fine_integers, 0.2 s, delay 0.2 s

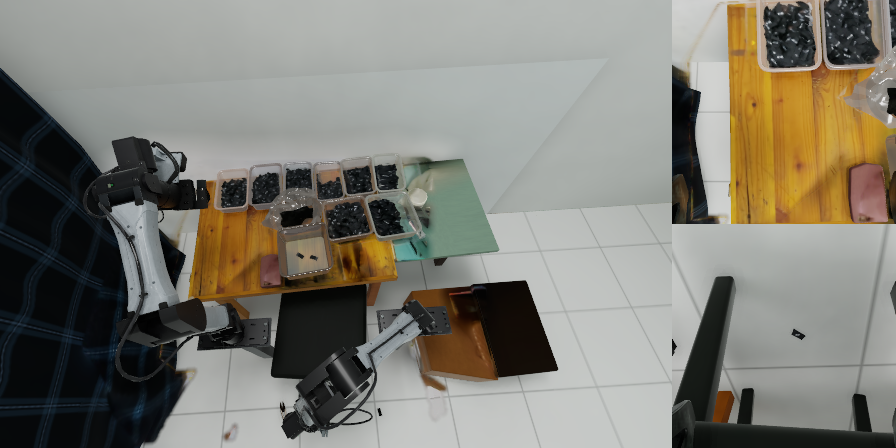R -155 22 257, 26 -8 -96, 10 99 -5, 97. L 275 316 799, 51 3 -86, 2 -100 -3, 98. Camera -178 -47 1428, 49 -1 -87, -6 -100 -2
-15501,2227,25694,1391,28659,-978,9672,27544,31625,79886,-30014,-148,-8222,9820

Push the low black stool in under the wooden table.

-11044,3599,26620,983,28346,-151,9788,27540,31613,79899,-30017,-147,-8229,9820
